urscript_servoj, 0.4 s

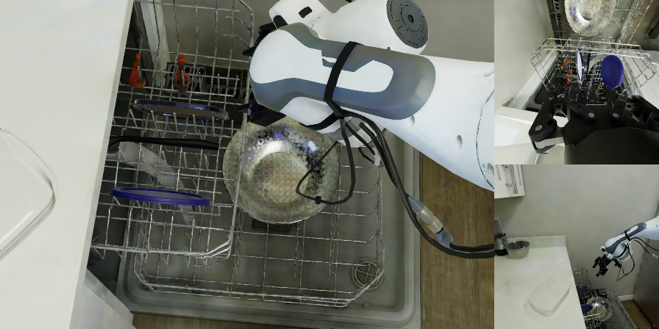R joints -38 36 48 -123 16 162 -101, 614 169 -66, 20 51 -84, -98 9 -17, 88. Camera 146 202 852, 34 -4 -94, -1 -100 4
servoj([-0.6558, 0.6334, 0.8410, -2.1456, 0.2862, 2.8350, -1.7544])
rq_move(0)

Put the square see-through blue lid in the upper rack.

halt
